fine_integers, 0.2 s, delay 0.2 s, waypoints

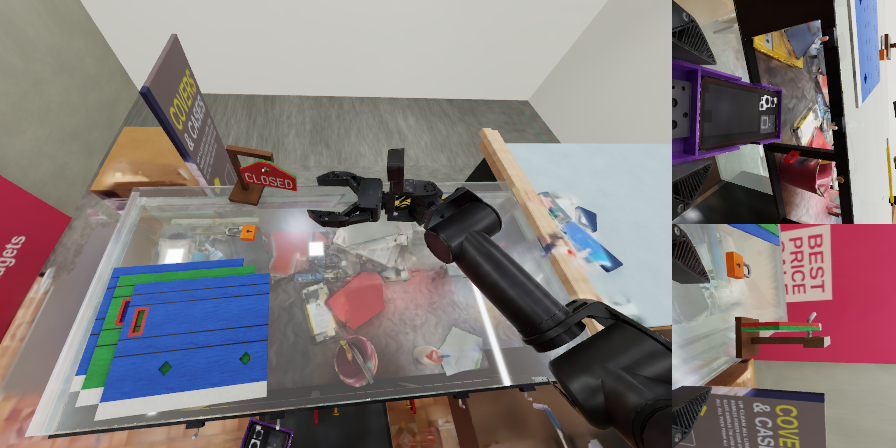R 495 27 210, 24 95 -21, 97 -25 0, 88. L -80 163 103, 83 -28 -48, -32 -95 0, 84. Camera 164 26 656, 50 -10 -86, -8 -99 7
49476,2702,21004,-15671,-12147,-12608,8800,-7970,16333,10300,25314,-4173,15069,8401

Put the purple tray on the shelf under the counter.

50461,5183,20777,-15625,-12193,-12581,8780,-5262,15738,9891,25224,-4153,15119,6754
